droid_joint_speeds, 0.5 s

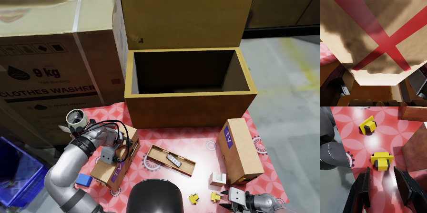R joints -18 -89 82 21 49 -58 39, 126 -248 29, 18 70 -68, 97 -25 0, 38. L joints -135 65 -129 5 50 -53 -4, 327 156 158, 33 -15 -93, 40 92 0, 72. Camera 3 0 899, 55 1 -83, 0 -100 0

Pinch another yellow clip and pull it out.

[0.05, -0.06, 0.01, 0.09, 0.20, -0.14, 0.20, 0.52, 0.08, 0.00, 0.02, 0.05, -0.80, 0.26, -0.85, 0.61]
